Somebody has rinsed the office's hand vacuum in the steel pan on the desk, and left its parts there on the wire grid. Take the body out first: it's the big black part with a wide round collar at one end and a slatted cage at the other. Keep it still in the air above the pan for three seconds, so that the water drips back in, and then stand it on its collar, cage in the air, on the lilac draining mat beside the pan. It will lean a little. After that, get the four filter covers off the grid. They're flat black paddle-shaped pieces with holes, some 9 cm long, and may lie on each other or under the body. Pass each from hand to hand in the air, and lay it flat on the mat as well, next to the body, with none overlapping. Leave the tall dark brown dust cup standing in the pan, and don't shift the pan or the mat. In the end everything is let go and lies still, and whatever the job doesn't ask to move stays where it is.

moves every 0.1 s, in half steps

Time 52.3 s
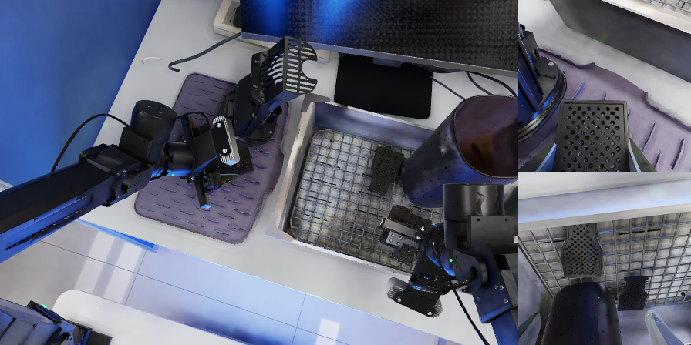C573 R565665280505596529407495535078 L488683315574565517523499403051

R518508497499490484500 L500502496
R512506498500494490500
R508502498500498494500
R506502498
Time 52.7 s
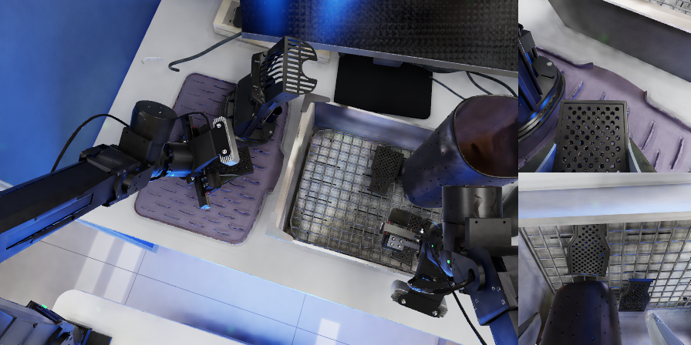C573 R566666280508595530405498531078 L488683315574565516522499403051

R506502498
R506502498
R506500498
R504500498
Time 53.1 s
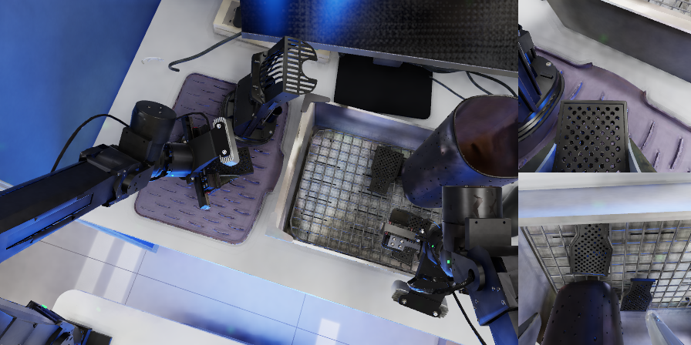C573 R567666279509595530405500531078 L488683315574565516522499403051

hold
hold
hold
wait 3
R502530504 L500516500
